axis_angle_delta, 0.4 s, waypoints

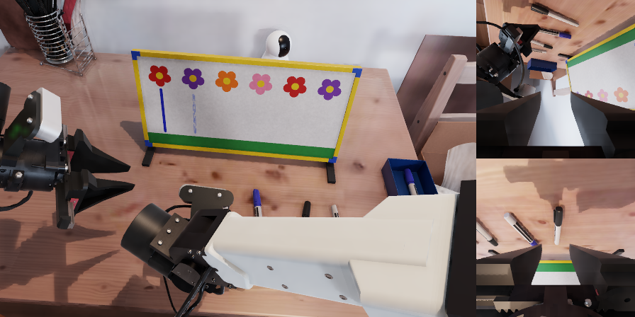R 269 25 70, 63 -8 -77, 10 99 -2, 37. L 272 153 215, 33 -77 -55, 91 41 -3, 33. Camera 2 -11 586, 65 1 -76, 5 -100 3

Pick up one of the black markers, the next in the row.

right position: 0.5 -0.1 -5.4; rotation: -0.52 -0.67 -0.53 0.1; gripper: 3.8
left position: 0.0 0.0 0.0; rotation: 0.82 -0.03 0.57 0.1; gripper: 3.4
